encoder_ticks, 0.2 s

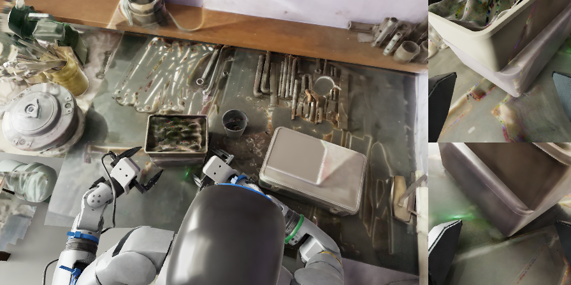R joints -41 -16 59 -8 23 27 0, 255 123 24, 42 83 -36, 91 -35 24, 82. L joints 38 43 28 -16 -29 -9 -36, 211 263 45, 88 -36 -30, -44 -86 -25, 81. Camera -10 17 740, 42 12 -90, 29 -96 0
1585,1865,2719,1954,2310,2353,2045,82,2481,2538,2365,1871,1721,1949,1634,81

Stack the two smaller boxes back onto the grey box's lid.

1584,1865,2719,1954,2310,2353,2046,82,2477,2531,2333,1885,1755,1946,1646,82
